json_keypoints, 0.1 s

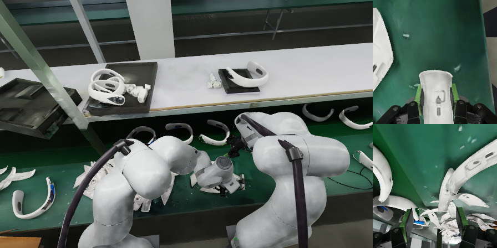R 473 -252 118, 12 57 -81, -99 10 -8, 68. L 269 -201 32, 1 -12 -99, -98 22 -3, 43. Camera -81 21 1073, 64 -4 -76, -10 -99 -3
{"right": {"points": [458.4, -320.9, 215.5, 516.6, -256.9, 121.4, 429.4, -247.9, 114.7]}, "left": {"points": [267.9, -186.9, 150.7, 237.9, -194.5, 30.6, 299.6, -208.1, 32.7]}}

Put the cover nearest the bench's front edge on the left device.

{"right": {"points": [455.9, -320.4, 219.7, 508.6, -252.7, 125.0, 421.8, -239.6, 126.9]}, "left": {"points": [265.8, -172.9, 227.1, 259.6, -181.9, 107.0, 283.0, -184.8, 108.3]}}
